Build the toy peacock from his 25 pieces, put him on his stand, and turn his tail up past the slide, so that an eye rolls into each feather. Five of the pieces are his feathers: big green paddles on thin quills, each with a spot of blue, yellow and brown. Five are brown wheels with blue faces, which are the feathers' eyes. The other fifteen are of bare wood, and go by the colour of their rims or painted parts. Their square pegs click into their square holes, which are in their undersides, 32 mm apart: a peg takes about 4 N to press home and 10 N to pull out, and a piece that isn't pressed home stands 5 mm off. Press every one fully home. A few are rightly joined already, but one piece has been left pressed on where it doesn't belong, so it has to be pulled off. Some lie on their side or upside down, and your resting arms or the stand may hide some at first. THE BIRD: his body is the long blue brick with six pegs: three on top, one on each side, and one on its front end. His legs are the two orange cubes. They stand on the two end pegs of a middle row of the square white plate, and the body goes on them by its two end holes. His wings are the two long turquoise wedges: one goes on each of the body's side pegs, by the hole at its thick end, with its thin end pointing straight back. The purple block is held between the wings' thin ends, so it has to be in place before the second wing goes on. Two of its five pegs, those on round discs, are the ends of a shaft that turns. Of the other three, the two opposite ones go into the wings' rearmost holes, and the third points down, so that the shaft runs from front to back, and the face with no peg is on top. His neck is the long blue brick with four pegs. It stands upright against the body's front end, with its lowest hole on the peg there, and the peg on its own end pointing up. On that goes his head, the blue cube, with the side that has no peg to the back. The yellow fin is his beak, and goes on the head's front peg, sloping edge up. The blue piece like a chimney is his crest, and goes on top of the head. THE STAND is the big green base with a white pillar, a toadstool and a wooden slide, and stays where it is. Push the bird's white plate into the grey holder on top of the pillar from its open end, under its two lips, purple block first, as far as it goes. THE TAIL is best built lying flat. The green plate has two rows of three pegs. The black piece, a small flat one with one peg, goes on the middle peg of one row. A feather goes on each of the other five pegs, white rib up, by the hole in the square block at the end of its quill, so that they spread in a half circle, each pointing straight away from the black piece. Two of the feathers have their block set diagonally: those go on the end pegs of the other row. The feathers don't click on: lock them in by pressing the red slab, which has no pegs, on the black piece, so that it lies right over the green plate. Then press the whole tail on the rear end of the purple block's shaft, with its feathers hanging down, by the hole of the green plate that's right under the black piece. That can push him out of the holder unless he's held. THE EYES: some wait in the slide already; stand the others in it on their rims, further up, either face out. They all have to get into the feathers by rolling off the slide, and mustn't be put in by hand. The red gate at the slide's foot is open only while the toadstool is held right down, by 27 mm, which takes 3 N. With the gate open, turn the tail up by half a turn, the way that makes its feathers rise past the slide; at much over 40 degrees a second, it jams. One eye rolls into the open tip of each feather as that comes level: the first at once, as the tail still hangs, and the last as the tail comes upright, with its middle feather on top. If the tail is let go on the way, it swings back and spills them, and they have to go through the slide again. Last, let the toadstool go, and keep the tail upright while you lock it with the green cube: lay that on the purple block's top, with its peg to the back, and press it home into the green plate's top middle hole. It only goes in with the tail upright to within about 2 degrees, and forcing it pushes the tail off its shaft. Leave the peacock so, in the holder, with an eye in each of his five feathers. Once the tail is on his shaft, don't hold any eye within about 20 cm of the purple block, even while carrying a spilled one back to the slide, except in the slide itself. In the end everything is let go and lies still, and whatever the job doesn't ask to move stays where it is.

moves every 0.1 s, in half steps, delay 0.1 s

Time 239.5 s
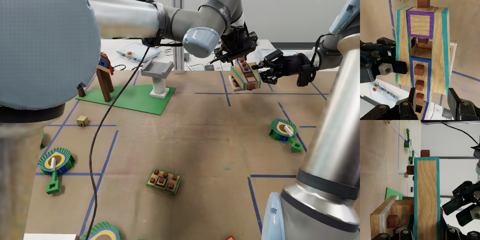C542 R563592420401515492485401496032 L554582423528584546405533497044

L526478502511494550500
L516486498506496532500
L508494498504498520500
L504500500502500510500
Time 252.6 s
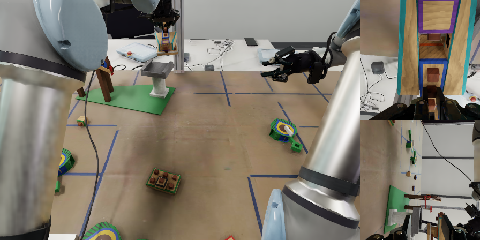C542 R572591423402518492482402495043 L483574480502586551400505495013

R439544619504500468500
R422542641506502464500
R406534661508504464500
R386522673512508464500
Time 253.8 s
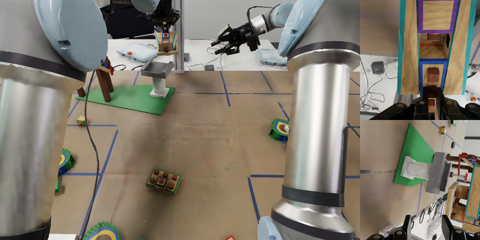C542 R529590475413549507450414486043 L483574480502586551400505495013

R407458549510506500500
R438474531506504500500
R464486516
R482494508
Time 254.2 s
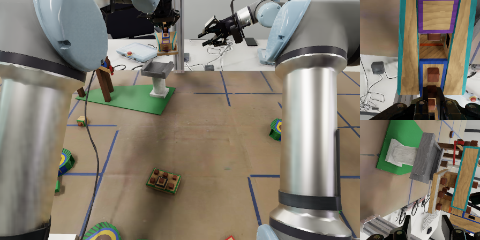C542 R518585481413549511450415484043 L483574480502586551400505495013

R492500504
R496502504
hold
hold
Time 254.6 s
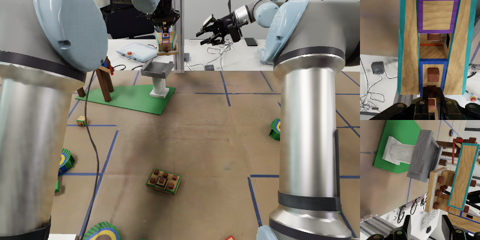C542 R517585481414549511450415484043 L483574480502586551400505495013

hold
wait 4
L496508510498506502490
L492514518498510504490
L488520526498516504490
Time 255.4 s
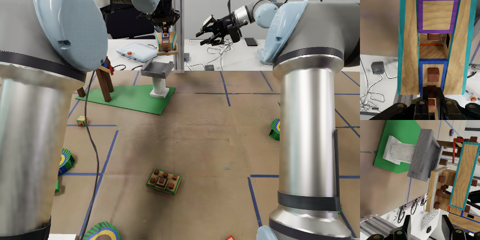C542 R517585482414549511450415484043 L483574481502586551400505496013

L486528530498518506490
L484530532498520506490
L484530532498520506490
L488524526498516506490
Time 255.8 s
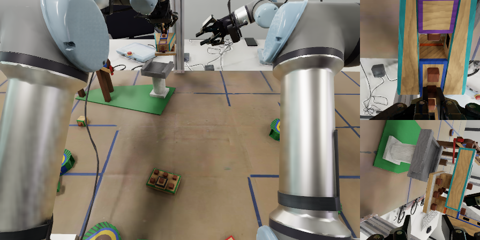C542 R517585482414549511450415484043 L481577484504587550400502504013

L490522526498516504490
L490522524498514504490
L490522522498514504490
L492524520498512504490
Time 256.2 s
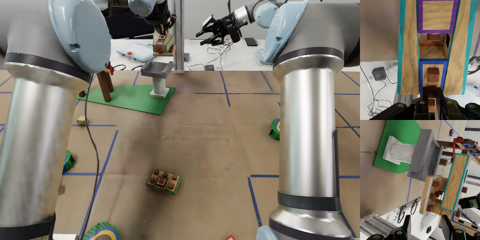C542 R517585482413549511450415484043 L480579487505587549401501510013

L494526516500512504490
L496526514500510502490
L498526512500510502490
L500524510500508500490
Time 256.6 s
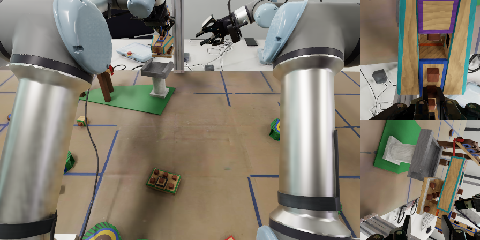C542 R517585482413549511450415484043 L479581489506587549401499515013

L500526506498506500490
L502524504
L502522502
L502520502500504500490
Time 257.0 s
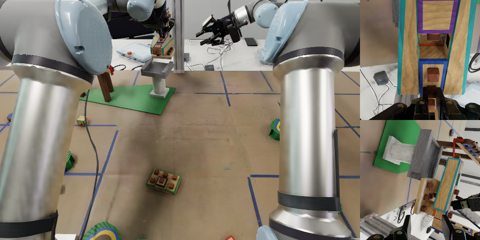C542 R517585482414549511450415484043 L479584490508587549401499517013

L502520502
L502518502
L502518500
L502516500
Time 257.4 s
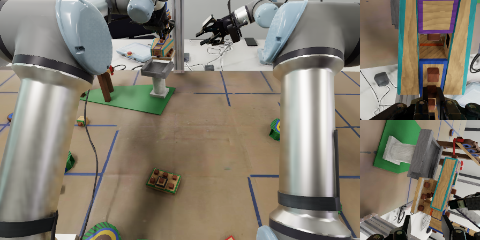C542 R517585482414549511450415484043 L479585490508587549402499518013

L502514500
L502514500498502500490
L502514500
L502516500
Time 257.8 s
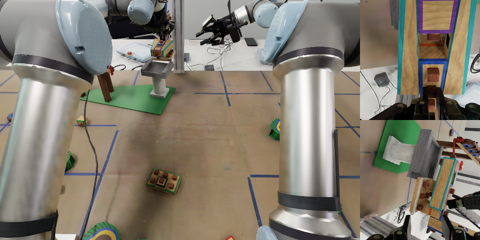C542 R517585482414549511450415484043 L480586490508587549402499519013

L500516500
L500516500498502500490
L500516500
L500514500
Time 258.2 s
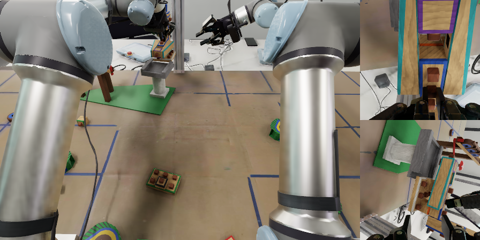C542 R517585482414549511450415484043 L480587490509587548402499519013

L502514500500502500490
L502512500
L502510500
L500508500
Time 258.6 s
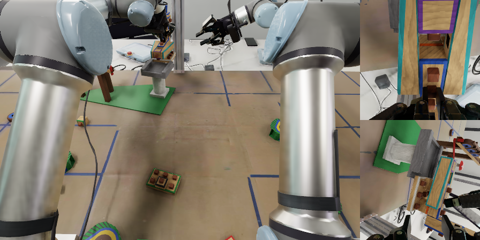C542 R517585482414549511450415484043 L480588490509587548402499520013

L500506500
L500506500
hold
hold
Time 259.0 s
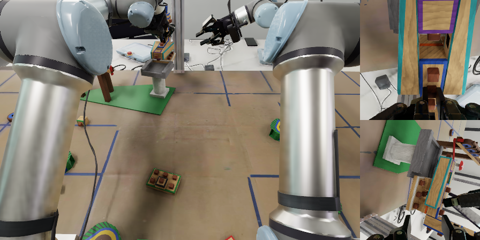C542 R517585482414549511450415484043 L480589490509587548402499520013

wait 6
L502498498
L502500496
L502500494
L502500492500502500490
L502498492
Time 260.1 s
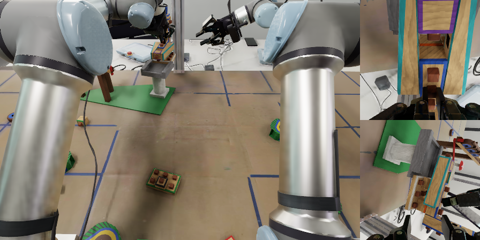C542 R517585482414549511450415484043 L480589490509587548402499520013

L502498492
L502498492
L502498492
L502498494
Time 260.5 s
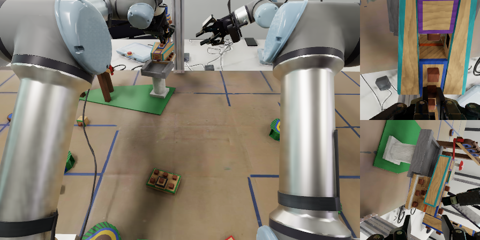C542 R517585482414549511450415484043 L480589489509587548402499521013

L502498496
L502498496
hold
hold
hold
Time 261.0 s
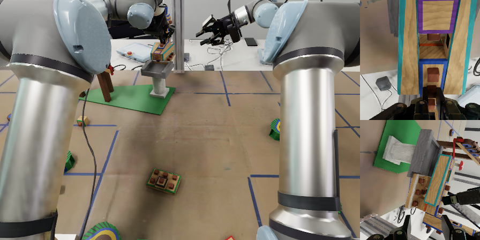C542 R517585482414549511450415484043 L480589489509587548402499521013

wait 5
L496498500
L494498500
L494498498500502500490
L494498496
L496498496
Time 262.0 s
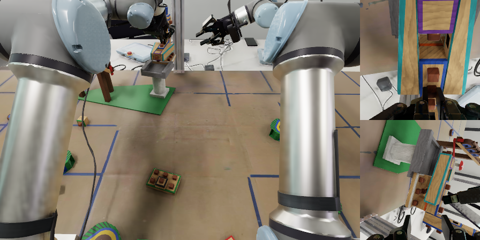C542 R517585482414549511450415484043 L480589488510587548402499521013

L498498496502504500490
L498500496
L498500494
L498500496
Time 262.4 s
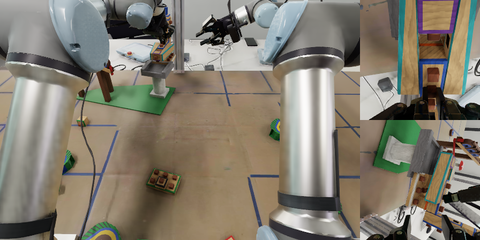C542 R517585482414549511450415484043 L480589487510587548403499523013

L498500496500504500490
L498500494
L498500494
L498500496
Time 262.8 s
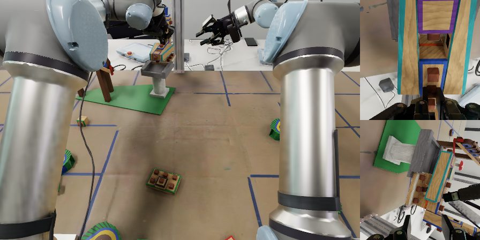C542 R517585482414549511450415484043 L480589487511587548403499524013

L498498498
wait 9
L498500496
L498500494500502500490
L498502492
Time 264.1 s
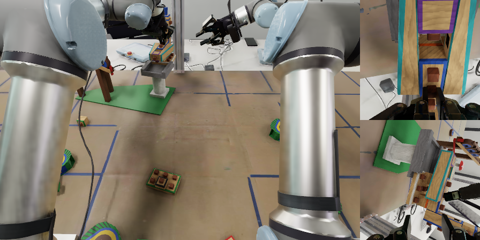C542 R517585482414549511450415484043 L479589486511587548403499525013

L498502492
L500502492500504500490
L500504490
L500504492
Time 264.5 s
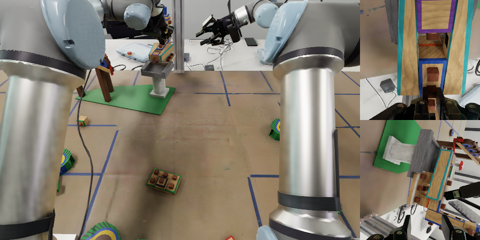C542 R517585482414549511450415484043 L479589485512587548403499526013

L500504492
L500504492
L500504490
L500504492
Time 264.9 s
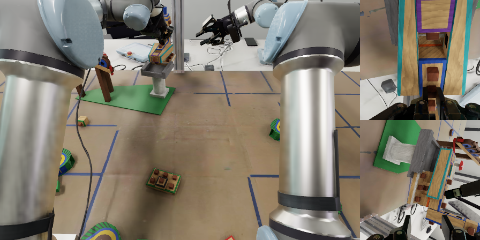C542 R517585482414549511450415484043 L479589485512587548404499526013

L500504492
L500504492498502500490
L500504490
L500504492
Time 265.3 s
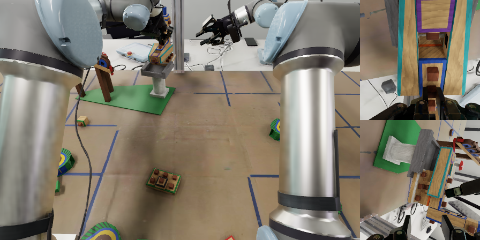C542 R517585482414549511450415484043 L479589484512587548404499527013

L500504492
L500504496
L500504496
L500504498
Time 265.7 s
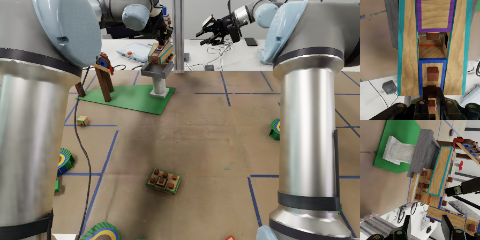C542 R517585482414549511450415484043 L479589483513587548404499527013

L500504498
L500504498
L500504498
L502504498
L502504500
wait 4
L500504500498502500490
L500504500494502502490
L500504498492502502490
L500504498490502502490
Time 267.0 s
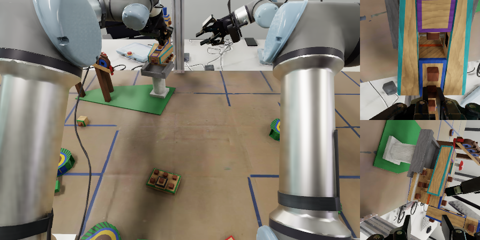C542 R517585482414549511450415484043 L479589483513588546404499528013

L500502496490502502490
L498502496490502502490
L498500496494502502490
L498500494
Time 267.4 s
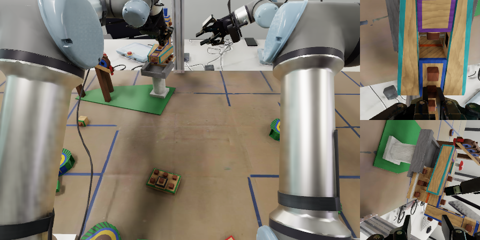C542 R517585482414549511450415484043 L479589483512590542404499529013

L498500494
L496500494
L496500494
L496500492498500502490
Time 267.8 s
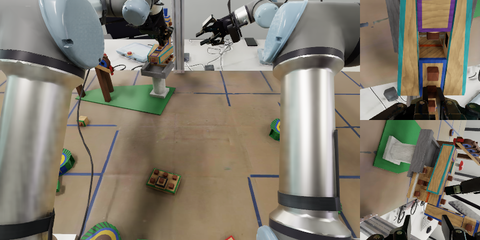C542 R517585482414549511450415484043 L479590482512590542404499529013

L496500492
L496500494
L496500494
L498500496
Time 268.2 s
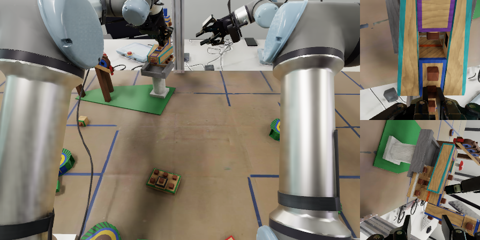C542 R517585482414549511450415484043 L478590482511590542404499529013

L498500496
L498500496
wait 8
L498500498500500500520
L500500500500500500520
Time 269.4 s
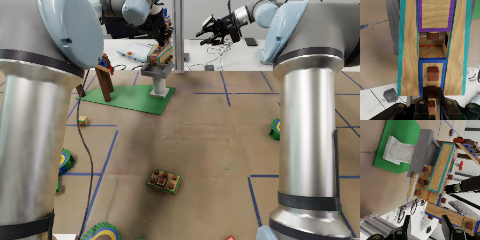C542 R517585482414549511450415484043 L478590482511590541404499529013

L500500500500500500520
L500500500500500500520
L498488496500500500518
L498478492
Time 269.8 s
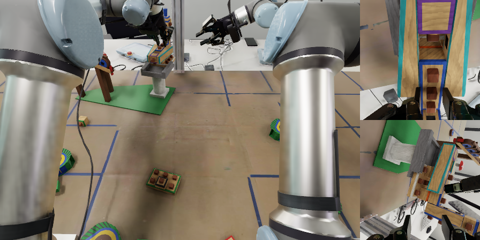C542 R517585482414549511450415484043 L478590481511591541404499529033

L496470486
L494464478498500500500
L490468470
L488478464496500500500
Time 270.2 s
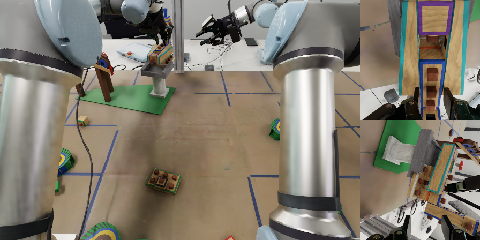C542 R517585482414549511450415484043 L478588480511591540404499529033

L486486460496500500500
L486490458494500500500
L486494456
L486494456494500502500
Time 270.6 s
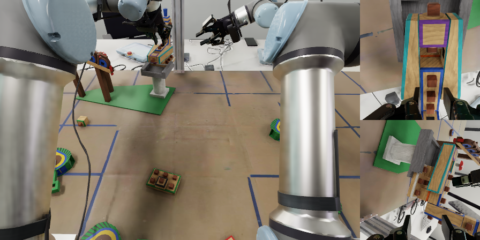C542 R517585482414549511450415484043 L477587475511592538404499529033

L486496456494500502500
L486496456494500502500
L484496456494500502500
L484496456494500502500
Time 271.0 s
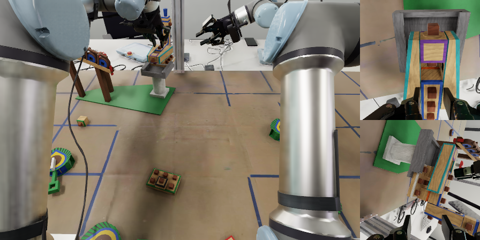C542 R517585482414549511450415484043 L475587470510593535404500529033

L484496456
L486496456494500502500
L488494466
L488494468
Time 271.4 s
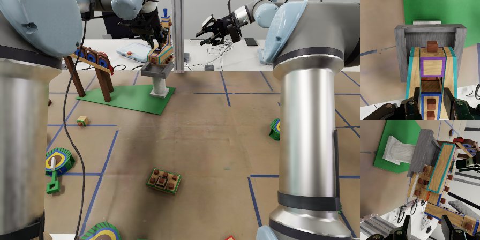C542 R517585482414549511450415484043 L474587465510594533404500529033

L488494470496500500500
L490494472
L490496472
L492496472498500500500
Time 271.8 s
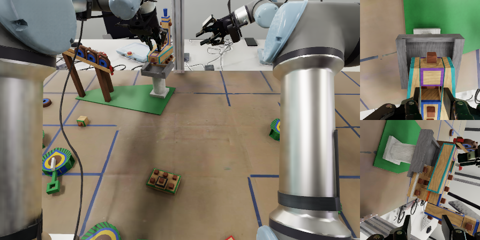C542 R517585482414549511450415484043 L473588461509595531404500529033

L492496474498500502500
L492494478
L492494480498500502500
L492494482
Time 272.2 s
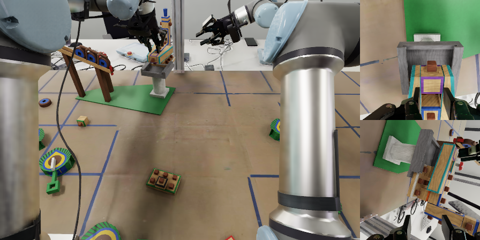C542 R517585482414549511450415484043 L472588458509595530404500529033

L494494482
L494494484498500500500
L494494484
L494494486
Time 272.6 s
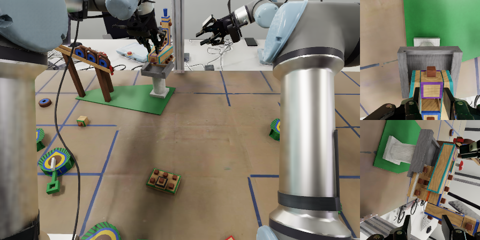C542 R517585482414549511450415484043 L471588456509595529404500529033

L496494488
L496494490
L496494490
L496494492500498500500
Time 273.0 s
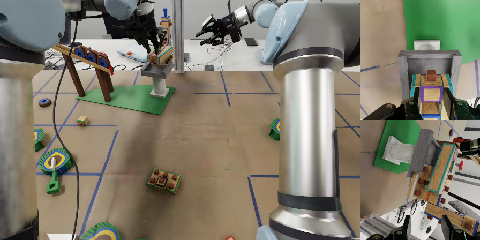C542 R517585482414549511450415484043 L471588455509596528404500529033

L496492492
L496492492
L496494492
L496494492498500500500
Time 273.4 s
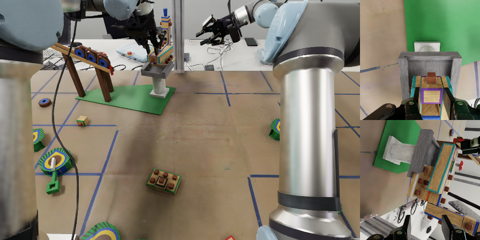C542 R517585482414549511450415484043 L470588454508596528404500528033

L496494492
L496494492
L496492492
L496492492
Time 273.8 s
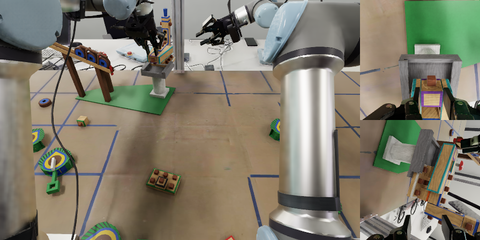C542 R517585482414549511450415484043 L470588453508596527404500528033

L496494494
L496494496
L498494498
L498494498
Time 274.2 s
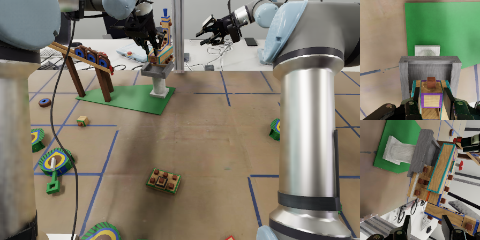C542 R517585482414549511450415484043 L470588452508596527404500528033

L498494500
L498494500
hold
hold
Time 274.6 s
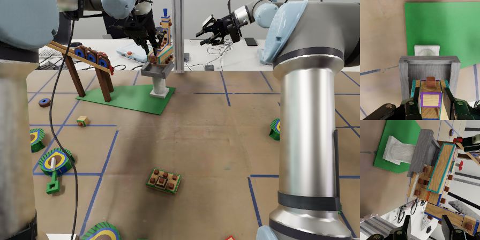C542 R517585482414549511450415484043 L470587452508596527404500528033

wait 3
L500508498
L500516498
L500520496502500500500
L500524496
